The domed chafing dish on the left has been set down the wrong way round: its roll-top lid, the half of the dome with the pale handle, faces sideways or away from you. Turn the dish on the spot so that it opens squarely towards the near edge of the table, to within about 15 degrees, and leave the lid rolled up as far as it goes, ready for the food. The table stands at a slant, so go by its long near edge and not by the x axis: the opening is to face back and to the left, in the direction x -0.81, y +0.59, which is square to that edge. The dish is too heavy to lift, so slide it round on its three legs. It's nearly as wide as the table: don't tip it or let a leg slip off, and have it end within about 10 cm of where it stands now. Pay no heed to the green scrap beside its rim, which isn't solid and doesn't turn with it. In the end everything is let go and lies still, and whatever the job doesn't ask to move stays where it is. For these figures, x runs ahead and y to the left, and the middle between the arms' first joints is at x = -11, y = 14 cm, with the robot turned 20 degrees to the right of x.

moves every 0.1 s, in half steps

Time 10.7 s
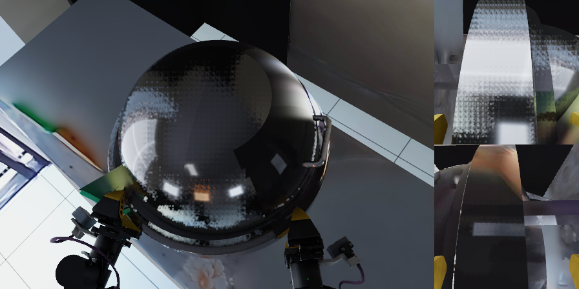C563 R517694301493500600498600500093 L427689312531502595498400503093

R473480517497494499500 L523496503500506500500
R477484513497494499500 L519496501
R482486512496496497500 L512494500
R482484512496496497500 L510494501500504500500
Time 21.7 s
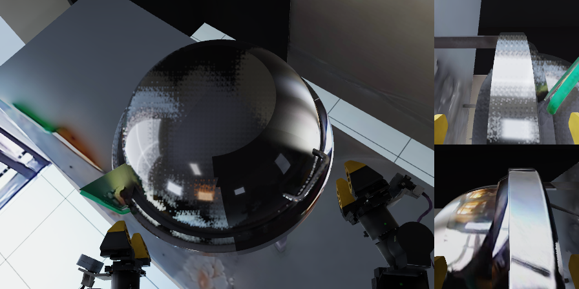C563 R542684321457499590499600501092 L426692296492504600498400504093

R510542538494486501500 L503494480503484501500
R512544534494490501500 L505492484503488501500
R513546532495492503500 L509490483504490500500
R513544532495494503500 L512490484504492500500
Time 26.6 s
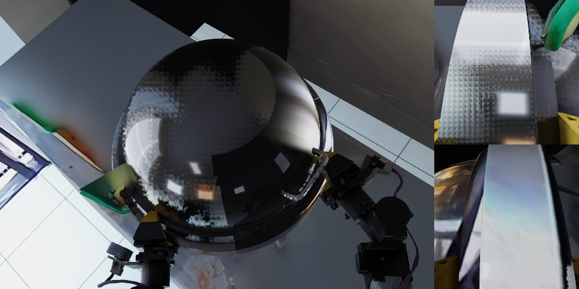C563 R530688329444499583497600499068 L443689301496501600497400501068

R482506496497494499490 L504500507
R484506495497494499490 L504500507
R483506494497494499490 L503500505
R483506494497494499490 L505500504
R485506494497494499490 L505500504
R485506494497494499490 L505500504
R485506494497494499490 L505500504
R485506494497494499490 L503500505
R485506494497494499490 L503500505
R488506495 L505500504
R488506495 L505500504
R488504495 L505500504
R488504495 L505500504
R488504495 L505500504
R488504495 L505500504
R488504495 L505500504
R490504494 L503500505
R490504494 L503500505
R491504496 L505500504
R491504496 L505500504
R491504496 L505500504
R491504496 L505500504
R491504496 L503500505
R491504496 L505500504
R491504496 L505500504
R491504496 L505500504
R497492495502502499490 L505500504499506503490
R503480494507508501490 L506502506500512500490
R503478489507512501490 L502502508500516500490
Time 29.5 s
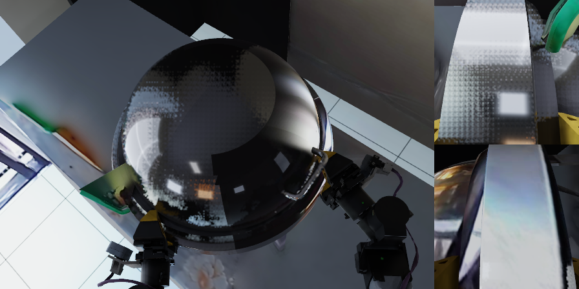C563 R530688329444499583497600499068 L443689301497501600497400501068

R503478485507516501490 L504502511500520500490
R504478479505518502490 L507502512500522500490
R508476477505520502490 L510502513500524500490
R511476475505520502490 L510504513499526498490
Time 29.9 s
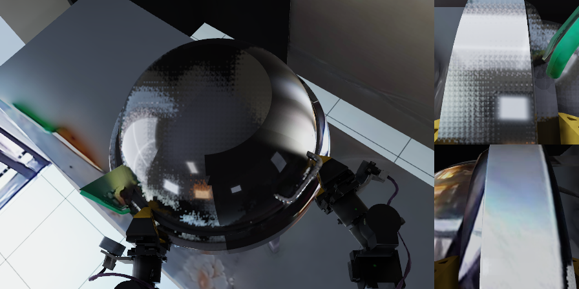C563 R528688327448499585498600499068 L440689303500501600498400501068

R513474474505522502490 L510504515499528498490
R516474471505524502490 L512504518499532498490
R517474470505526502490 L512506518499534498490
R518476467504528503490 L515506519498534497490
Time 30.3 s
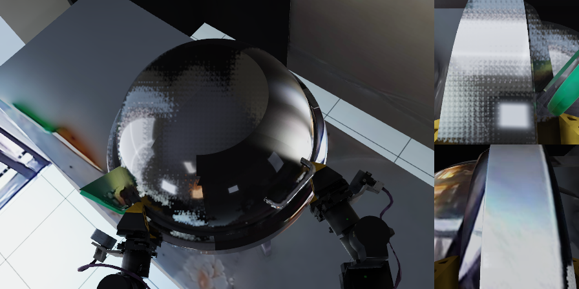C563 R525688323455499589498600500068 L435689306507501600498400501068

R521476468504528503490 L518508520498536497490
R523478467504528503490 L518508520498536497490
R524478466504530503490 L519508522497536495490
R524480466504530503490 L521510521497536495490
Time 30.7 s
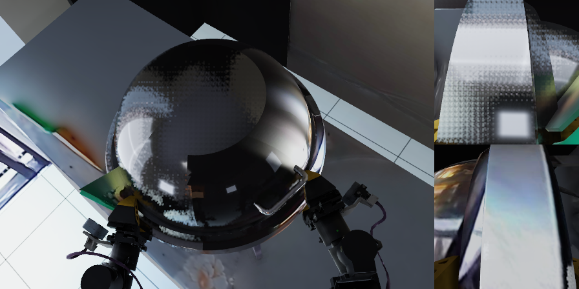C563 R522688319463499593498600500068 L431689310516501599498400501068

R526482465502530503490 L522510520495536496490
R526482465502532503490 L522510520495536496490
R526482465502532503490 L524512519494536494490
R527484467502534503490 L525512520494536494490
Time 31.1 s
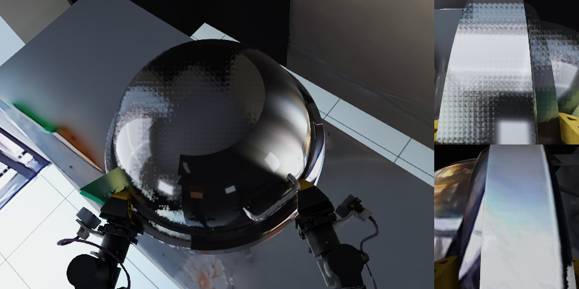C563 R519688314470499596498600500068 L428689314525501597498400501068

R527484467501534502490 L525514520494534494490
R527486467501534502490 L527514519494534494490
R527488467501534502490 L527514519493534492490
R527488467501536502490 L528516521493534492490
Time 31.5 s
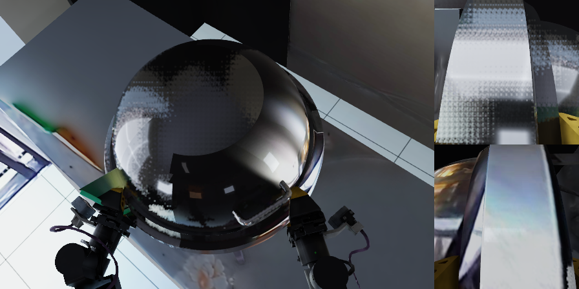C563 R516688310478499598498600501068 L425689318533501594499400501068

R527488467499536503490 L528516521493534492490
R529490466499538503490 L531516522493534492490
R529490466499538503490 L532516521492534493490
R529492466499538503490 L532516521492534493490
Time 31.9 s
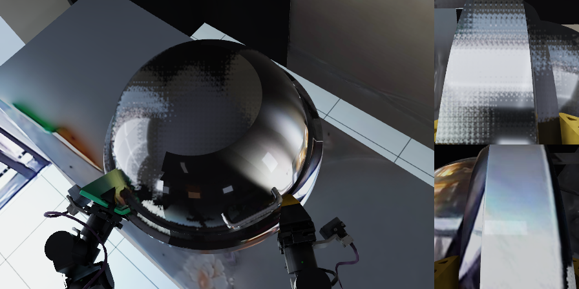C563 R512688307487499599498600501068 L423689323542500591499400501068

R529494466498538501490 L532518521491534491490
R529494466498540501490 L535518522491534491490
R531494465498540501490 L535518522491534491490
R529496466498540501490 L538518523491534491490
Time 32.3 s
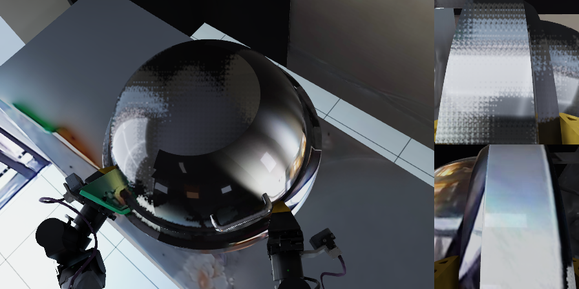C563 R508688304495499600498600501068 L420689327550500587499400501068

R529496466498540501490 L539520522491534491490
R530496467498540501490 L540520523488534491490
R530498467498542501490 L540520523488532491490
R530498467497542499490 L541520525488532491490
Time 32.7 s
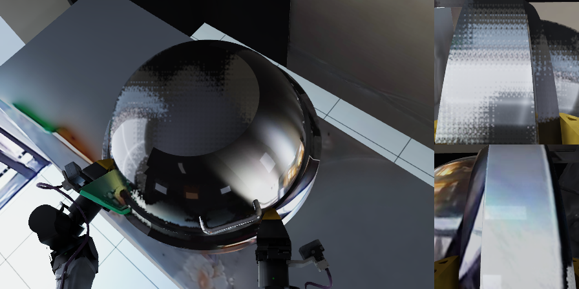C563 R504688300504499600499600501068 L419689332558500581499400501068

R529498470497542499490 L543522524488532491490
R528496476498536501490 L542516522491528491490
R529496482500532500490 L543512520492522493490
R530494488500528500490 L541508516492518493490
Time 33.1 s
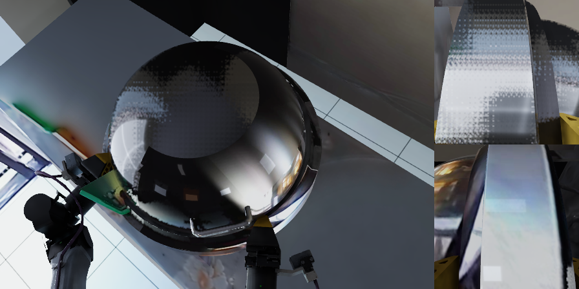C563 R501689297510500600498600501068 L418689335565500576499400501068

R529492491500524500490 L541506516494514494490
R528492493500522500490 L541504516494514494490
R537492497500518500490 L543504508494508494490
R545492503500514500490 L544504501494504494490
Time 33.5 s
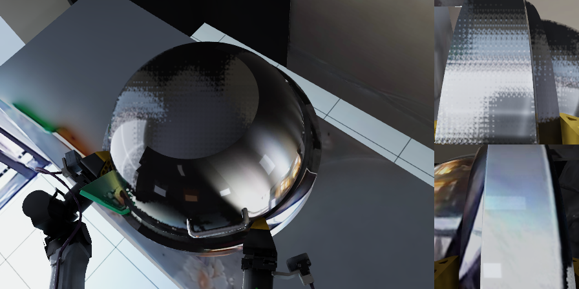C563 R500689296511500599498600500068 L418689336566500575499400501068

R549492505500512500490 L545504495494502494490
R549492505500512500490 L545504495494502494490
R547492506500512500490 L545506495494502494490
R549492505500512500490 L544506496494502494490
R547492506500512500490 L545506495494502494490
R547492506500512500490 L545506495494502494490
R549492505500512500490 L544506496494502494490
R549492505500512500490 L545506495494502494490
R547492506500512500490 L545506495494502494490
R546492504500512500490 L545506495494502494490
R544492505500512500490 L545506495494502494490
R543494503500512500490 L544506496494502494490
R538492502500512500490 L541506496494504494490
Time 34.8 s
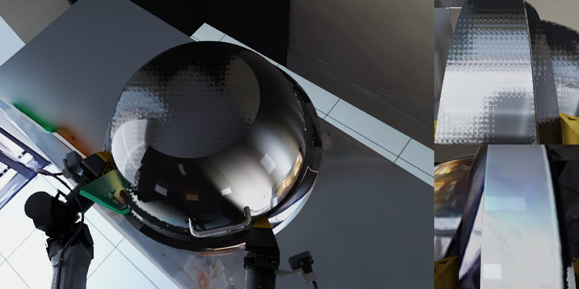C563 R500689297510500599498600500068 L418689336565500576499400501068

R534494499500514500490 L539506496494506494490
R531494499500514500490 L539506496494506494490
R529494498500512500490 L537506497494506494490
R525494495500512500490 L539506496494506494490
R523494496500512500490 L539506496494506494490
R523494496500512500490 L539506496494506494490
R523494496500512500490 L537506497494506494490
R523494496500512500490 L537506497494506494490
R523494496500512500490 L537506497494506494490
R523494496500512500490 L537506497494506494490
R523494496500512500490 L537504497494506494490
R522494495500510500490 L537506497494506494490
R523494496500512500490 L537506497494506494490
R523494496500512500490 L537506497494506494490
R512496498500506500514 L520502498496502497514
R500498500500500500500 L500500500500500500500
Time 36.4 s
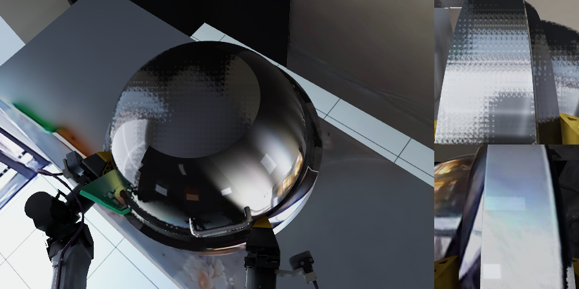C563 R501689296510502600501600498074 L419689336565500576499400501074

R502498499500500500525 L500500500500500500525
R501492506510502510513 L499498498500502500513
R500486509515504515507 L499498498501502502507
R499480510519504517500 L498496497
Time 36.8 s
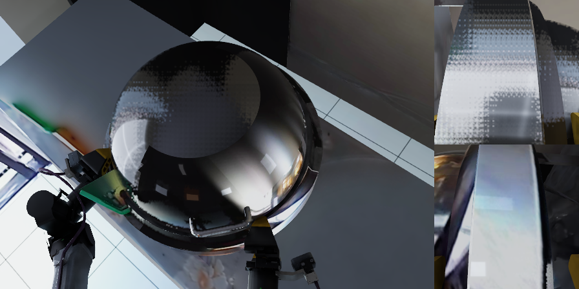C563 R501691295509508599506599491092 L419689336565501576498400502093

R499480510519504517500 L496496497
R500480512519504517500 L496496497
R511480491519504517500 L467496491500500500500
R523480471519504517500 L439496486
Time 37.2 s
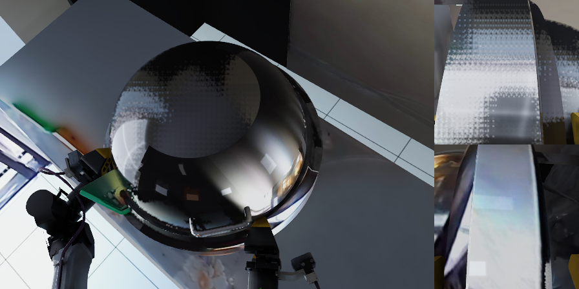C563 R501691295508507599506600492093 L420688336566501575498400502093

R527478467518504515500 L431498483497500499500
R537476455514506513500 L408506483
R540464453517508514500 L394520481494496497500
R534456463520508516500 L410522486495494496500
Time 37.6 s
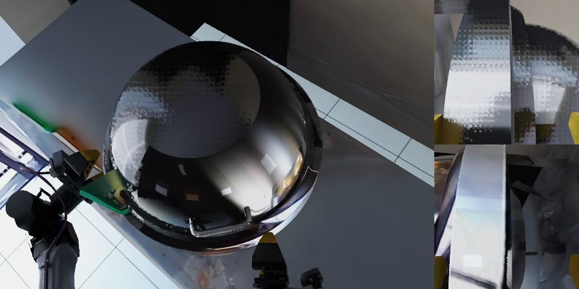C563 R505697287507511599508599488093 L410686334567500574499400501093

R542440486524502519500 L433522473495486496500
R551432506527498519500 L460522465495480496500
R572436526525490520500 L477524446495468496500
R580436540525482520500 L483504432500456500500
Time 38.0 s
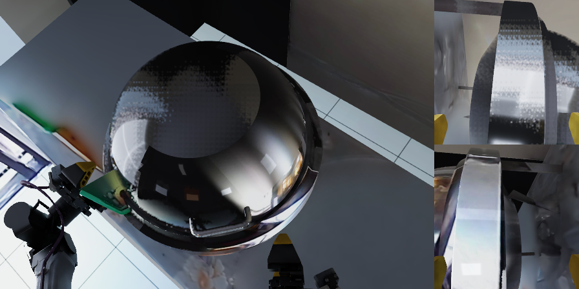C563 R513697288503512599507599487093 L408695328565503576493401510093

R554436532526484518500 L475470447511458508500
R543436536526480518500 L470450450517452514500
R538434543528476517500 L471462448517448514500
R531434544527476515500 L474482446509450509500
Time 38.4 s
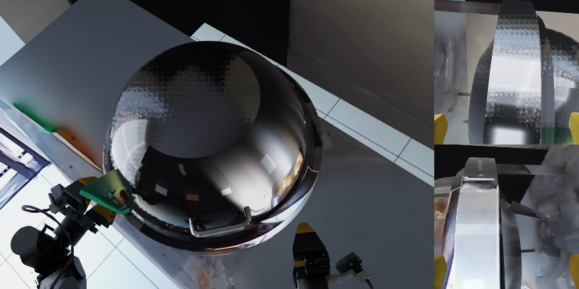C563 R520697292494513599505599487093 L411693320554504584494400508093

R546434562527476515500 L476480445511446508500
R544446574524474514500 L480476443512442509500
R531464568520476512500 L482478448512446509500
R528478571515474510500 L485474449512446509500
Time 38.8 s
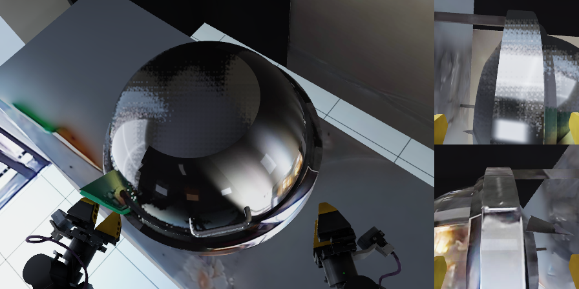C563 R530692302480508598501600492093 L412693310535506594494401508093

R526480575514472508500 L495474450512444509500
R522476572514474508500 L499482453511448508500
R528480576514476508500 L501480452511446508500
R523484574513474507500 L495478455511444508500
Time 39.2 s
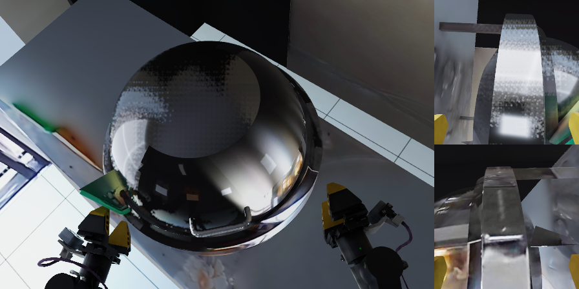C563 R534691313467506594500600493093 L418693303518507598496400508093

R518486574513476507500 L494484453510446506500
R515490565510480506500 L491482459512450505500
R512494555508484507500 L482490464509452504500
R509494550510486506500 L480496468508456502500
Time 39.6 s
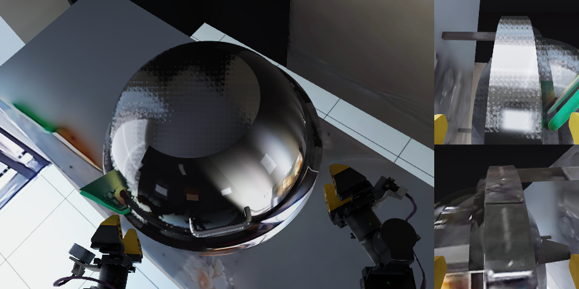C563 R536690321456505589500600494093 L424693299504505600498400505093

R510494543510490506500 L476492470507460501500
R513498536509494504500 L473492472507464501500
R514498533507498505500 L474492473507468501500
R515496535509498504500 L476500474504470500500
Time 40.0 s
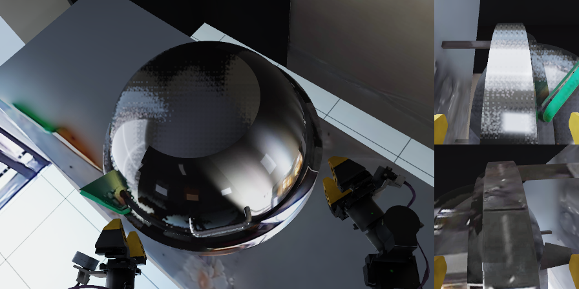C563 R536690325450506586500600493093 L425691297495504600499400504093

R515496535512500505500 L481502474503472498500
R518498536512500505500 L481502474503472498500
R518502533509500504500 L479502475503474498500
R518500529509502504500 L476504477502476499500
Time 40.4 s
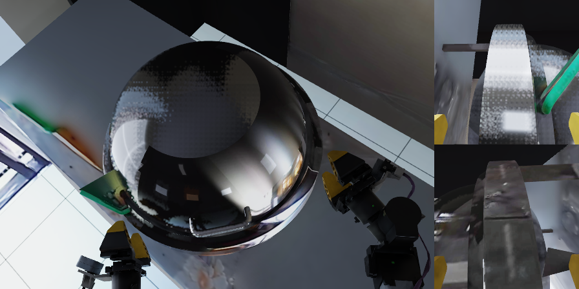C563 R536690328447505585499600493093 L426691296490503599499400503093

R517498523509504504500 L472504479502480499500
R517498518511506503500 L471504482502482499500
R515498519512506505500 L474504482502484499500
R515498519512508505500 L474504482503484498500
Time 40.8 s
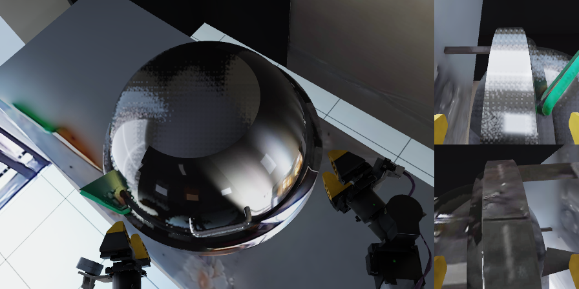C563 R536690328446506584499600492093 L426691295488504599499400504093

R517496518512508505500 L476502481503484498500
R516494516513508502500 L478500485503486498500
R514482513514506501500 L483490491506490499500
R512470509516506500500 L489490497506494499500
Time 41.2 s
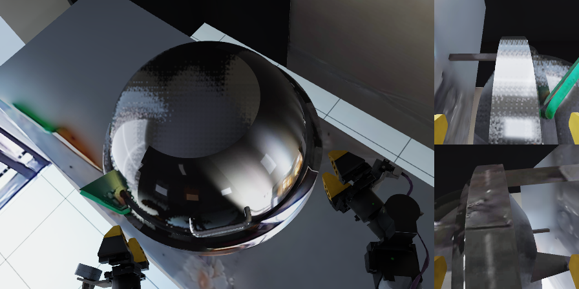C563 R537695329446507584498600490093 L424693293483504598499400504093

R507464505516504500500 L495492498
R504470503513504499500 L497490499
R501484502506502499500 L500490500
R501492502 L500494500
